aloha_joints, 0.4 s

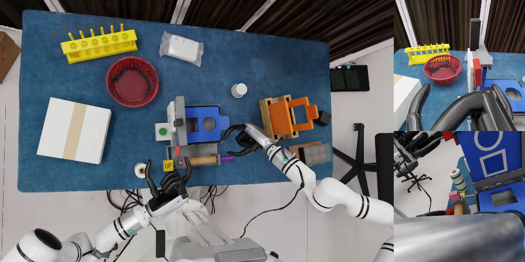R joints 43 -75 39 -115 18 38 -53, 357 -49 163, -27 88 -40, 91 11 -39, 41, tips -12 94 124, -29 127 147, -26 72 85, -38 80 64, -56 81 57. L joints -38 -83 25 -99 110 93 125, 309 155 239, 92 7 -38, 8 -100 1, 91, tips 31 77 130, 47 157 138, 41 79 83, 54 82 67, 68 86 54. Camera 348 258 949, 6 -25 -97, 0 -97 25
[-0.667, -1.447, 0.444, -1.735, 1.912, 1.624, 2.178, 0.93, 0.031, 0.077, 0.130, 0.047, 0.157, 0.138, 0.041, 0.079, 0.083, 0.054, 0.082, 0.067, 0.068, 0.086, 0.054, 0.757, -1.304, 0.683, -2.014, 0.322, 0.667, -0.922, 0.42, -0.012, 0.094, 0.124, -0.029, 0.127, 0.147, -0.026, 0.072, 0.085, -0.038, 0.080, 0.064, -0.056, 0.081, 0.057]

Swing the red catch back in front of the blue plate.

[-0.708, -1.391, 0.426, -1.702, 1.896, 1.643, 2.110, 1.00, 0.031, 0.077, 0.130, 0.047, 0.157, 0.138, 0.041, 0.079, 0.083, 0.054, 0.082, 0.067, 0.068, 0.086, 0.054, 0.683, -1.291, 0.574, -1.939, 0.303, 0.549, -0.956, 0.49, -0.012, 0.094, 0.124, -0.029, 0.127, 0.147, -0.026, 0.072, 0.085, -0.038, 0.080, 0.064, -0.056, 0.081, 0.057]
